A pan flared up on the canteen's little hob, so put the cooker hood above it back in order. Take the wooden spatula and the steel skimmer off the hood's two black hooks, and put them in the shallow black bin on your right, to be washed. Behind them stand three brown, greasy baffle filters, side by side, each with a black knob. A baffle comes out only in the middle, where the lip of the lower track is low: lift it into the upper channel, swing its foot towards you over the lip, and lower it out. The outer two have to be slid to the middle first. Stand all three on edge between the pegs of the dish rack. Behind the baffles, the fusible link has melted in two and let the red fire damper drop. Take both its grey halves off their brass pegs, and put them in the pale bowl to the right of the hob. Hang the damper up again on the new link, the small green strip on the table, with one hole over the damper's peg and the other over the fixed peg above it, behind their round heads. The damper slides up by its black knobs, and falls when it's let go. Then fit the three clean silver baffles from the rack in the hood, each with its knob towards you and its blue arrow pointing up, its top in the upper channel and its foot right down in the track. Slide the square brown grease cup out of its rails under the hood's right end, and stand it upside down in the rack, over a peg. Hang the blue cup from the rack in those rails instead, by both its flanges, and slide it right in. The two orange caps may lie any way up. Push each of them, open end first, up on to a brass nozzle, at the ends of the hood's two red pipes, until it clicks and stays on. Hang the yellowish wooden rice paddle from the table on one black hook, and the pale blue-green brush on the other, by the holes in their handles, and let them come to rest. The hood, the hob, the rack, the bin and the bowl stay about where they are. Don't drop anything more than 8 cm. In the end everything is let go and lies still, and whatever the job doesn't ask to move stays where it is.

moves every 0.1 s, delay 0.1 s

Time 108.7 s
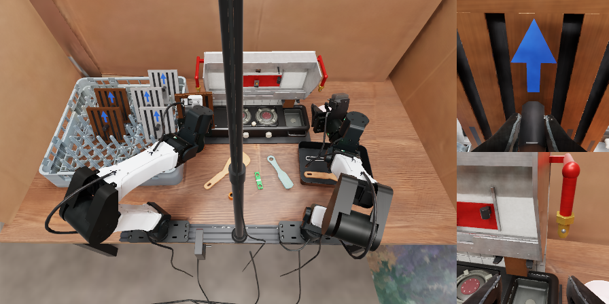C559 R578663387483516597599500517042 L472669386494545589600502506016

L470498490500506499490
L481497492500507499490
L482496492500508500490
L479496493500509500490
L471496492500508500490
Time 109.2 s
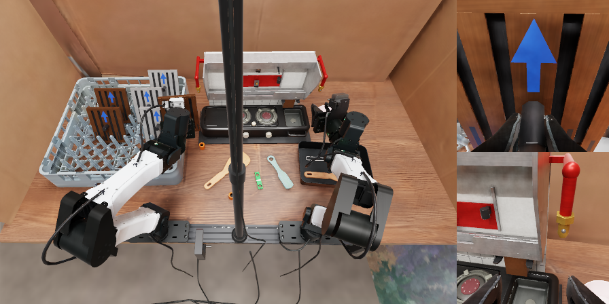C559 R578663387483516597599500517042 L459670384493546588600501507016

L485494494501509500490
L488490496501511501490
L484486498501511501490
L475482498502510502490
L488480500504511501490
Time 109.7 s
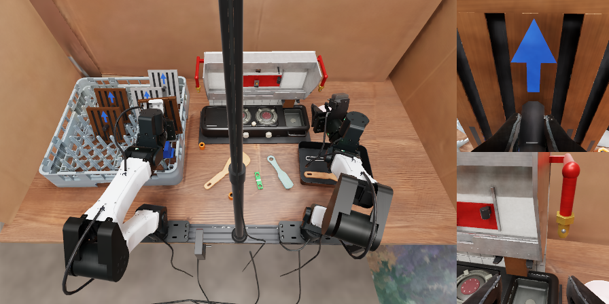C559 R578663387483516597599500517042 L440671382489549586599502511016

L490478501504513501490
L486477502504513501490
L476475502504512502490
L488471505505513503490
L489469506506514503490
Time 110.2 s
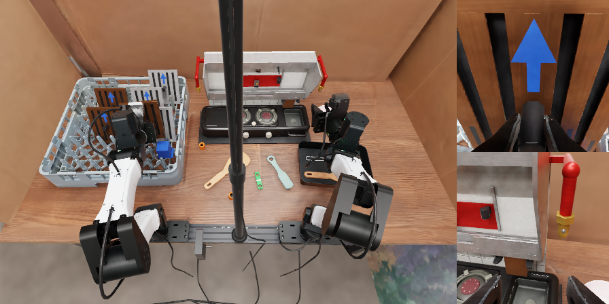C559 R578663387483516597599500517042 L427673380488553584599503512016

L485468505506514503490
L475468504506512503490
L486468506507513504490
R492501507 L487469506508514504490
R484502513501501500500 L483469503508514503490
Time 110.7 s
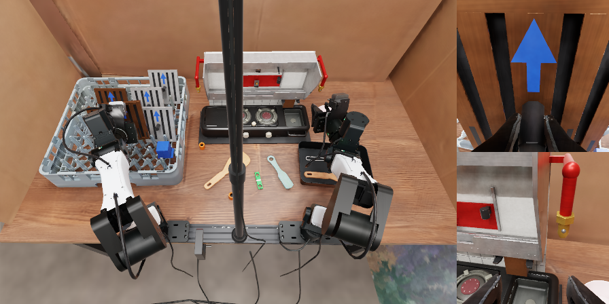C559 R578663387483516597599500517042 L412671379489555583599504510016

R479504518501502500500 L474470501508512503490
R485506515500504501500 L485470504508513504490
R482508512500506501500 L486471504509514504490
R474509511501506502500 L482472501510513504490
R467514511500506502500 L473473498510512504490
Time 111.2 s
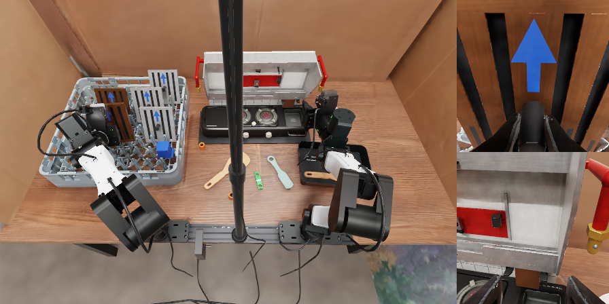C559 R570663392483512598598499517042 L398670376491555583600503509016

R479518507497507502500 L484473501509512504490
R479516507498508502500 L485474501510513506490
R474510509501508502500 L482475498511512506490
R465509512502508502500 L474478494511511506490
R477509510501508502500 L482477499511511506490
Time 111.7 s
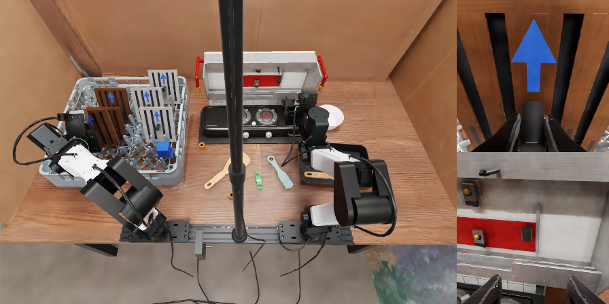C559 R555664397485508599599499515042 L385672371491554584600502509016

R478507510502509502500 L494485502510512505490
R474507510503510502500 L501493503510512505490
R464511511502509501500 L501502501510511504490
R477511508500508501500 L506503501508510502490
R478510507501509501500 L512509502506509499490
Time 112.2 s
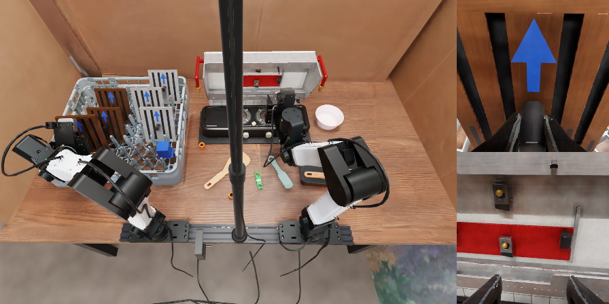C559 R541666401490504599599499510042 L377675367491551586600504508016

R473508506503509502500 L512508504507509501490
R464511507502508502500 L511511503507509501490
R473515514500508501500 L512516502506508500490
R482514522500508501500 L512517503506508500490
R494513526500506500500 L512515504506508500490
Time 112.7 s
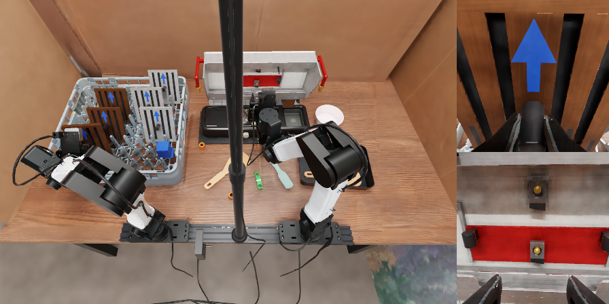C559 R529668407496500600600500504042 L377685366492551586600505507016

R498514523499504499500 L512511504506508500490
R501513520 L511508504506508500490
R503511516 L510504503506507500490
R504512513 L511503504506507499490
R502512510498500498500 L512503505506507498490
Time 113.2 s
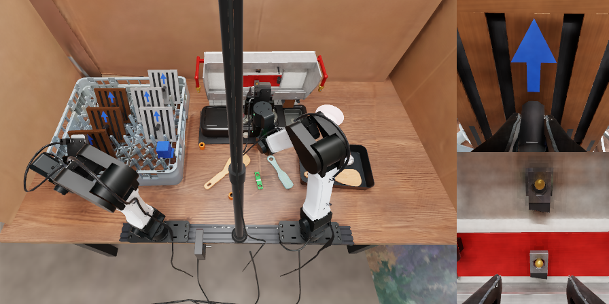C559 R528670415500499600600501500042 L378691366493550586600505505016

R501512509 L513503505505507498490
R499512508 L513502505505507498490
R499513508498499498500 L513502506505507498490
R499514508497499498500 L514504506505507498490
R499513507498499498500 L515507505504507497490
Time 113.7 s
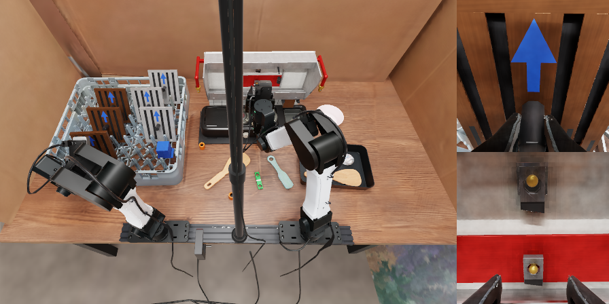C559 R529671418501500600600501499042 L378693366494548587600505504016

R498512505498499498500 L515507504503506497490
R498513503498499498500 L515507504502506496490
R498511502498499498500 L514507503501506496490
R498510502498499498500 L514507503501505496490
R499510502 L514506503502505496490
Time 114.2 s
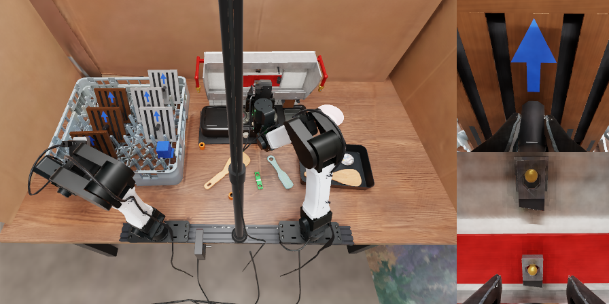C559 R529672419501500600600500499042 L378693367494547588600505504016

R499509501 L514507502501505496490
R500506500 L513507502501505496490
R500502500 L513507502501505496490
L513506502501505496490
L513506502501505496490
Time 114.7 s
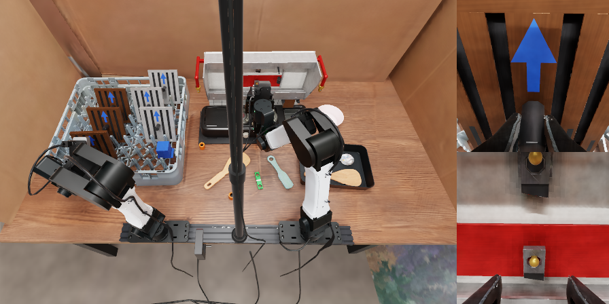C559 R529675420500502600600499500042 L378693367494546588600505504016

R500500506 L513506502501505497490
R500499512 L513506502501505497490
R499498514 L513506502501505497490
R499499512 L513506502501505496490
R498500510 L513506502501505496490
R499501509 L513506502501505497490
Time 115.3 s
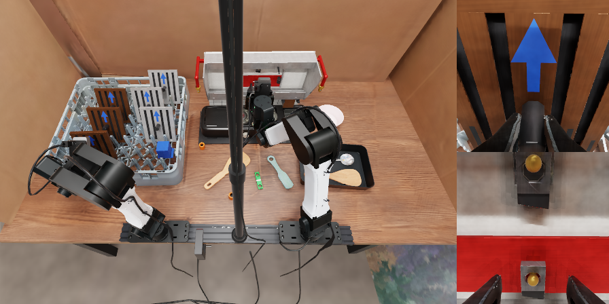C559 R529674424500501600600499500042 L378693367494546588600505504016

R499500509 L513506502501505497490
R499500509 L513506502501505497490
R499500506 L513506502501505496490
R499501503 L513506502501505496490
R500502501 L513506502501505497490
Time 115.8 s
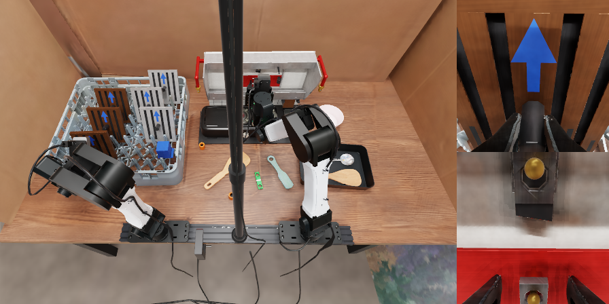C559 R529673427500501600600499500042 L378693367494546588600505504016

R500502500 L513506502501505497490
R500502499 L513506502501505497490
L513506502501505496490
L513506502501505496490
L513506502501505497490
L513506502501505497490
L513506502501505497490
L513506502501505496490
L513506502501505496490
L513506502501505497490
L513506502501505497490
L513506502501505497490
L513506502501505496490
L513506502501505496490
L513506502501505497490
L513506502501505497490
R500501499500500500467 L513506502501505497490
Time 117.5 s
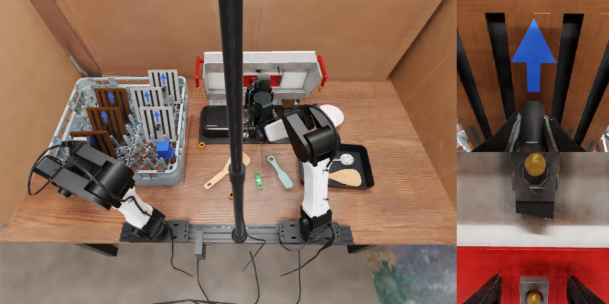C559 R529674427500501600600499500042 L378693367494546588600505504016

R500501499500500500467 L513506502501505496490
R500501499500500500485 L513506502501505496490
R500501499500500500493 L513506502501505497490
R500501499500500500493 L513506502501505497490
R500501499500500500493 L513506502501505497490
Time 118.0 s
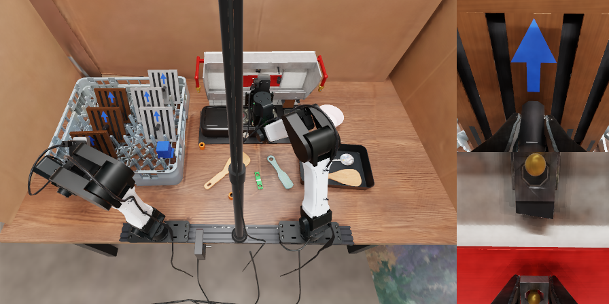C559 R529674427500501600600499500017 L378693367494546588600505504016

R498501497 L513506502501505496490
R496501495499500499490 L513506502501505496490
R496501495 L513506502501505497490
R497499492 L513506503501505497490
R497498490 L513506502501505497490
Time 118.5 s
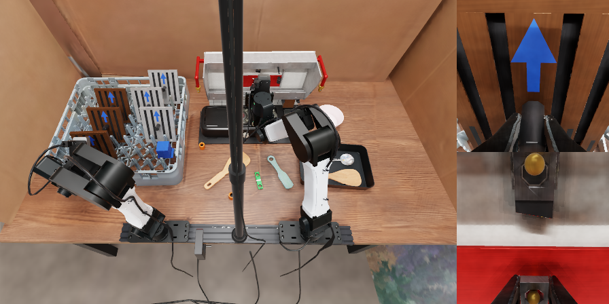C559 R529674427500501600600499500017 L378693367494546588600505504016

R497498489500500500490 L513506502501505496490
R497498488 L513506502501505496490
R497499487 L513506502501505496490
R497499488 L513506502501505497490
R500499489 L512506503501505497490
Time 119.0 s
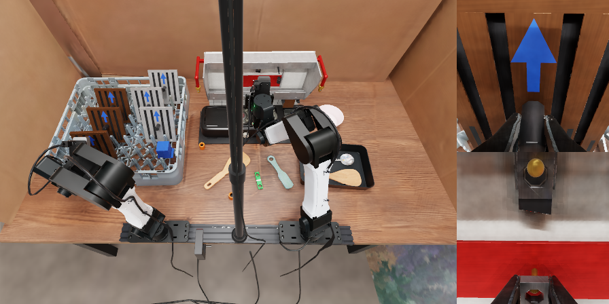C559 R529674424500501600600499500017 L378693367494546588600505504016

R503496491 L513506502501505497490
R504495492 L513506502501505496490
R502495494 L513506502501505496490
R502495496 L513506502501505497490
R501495497 L513506503501505497490
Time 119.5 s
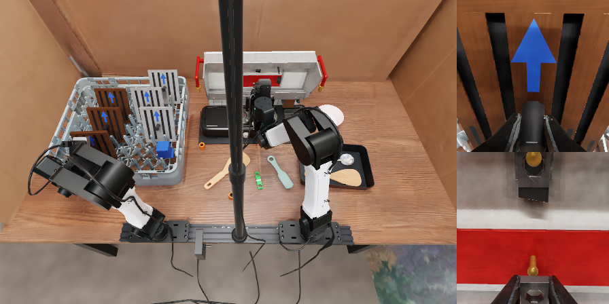C559 R529674422500502600600499500017 L378693367494546588600505504016

R501495497 L513506502501505497490
R501495497 L513506502501505496490
R501495497 L513506502501505496490
R500492499 L513506502501505497490
R499489500 L513506502501505497490
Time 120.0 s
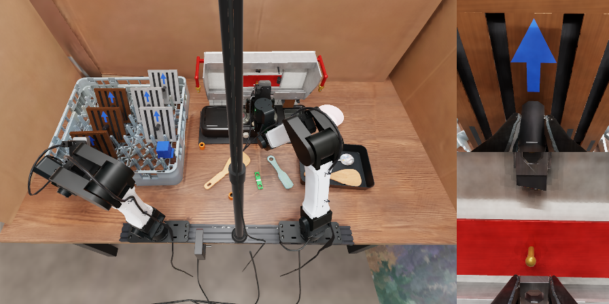C559 R530676421500503600600498500017 L378693367494546588600505504016

R499490500 L513506502501505497490
R499493500 L513506502501505496490
R499495501 L513506502501505496490
R498497501 L513506502501505497490
R499497501 L512506502501505497490
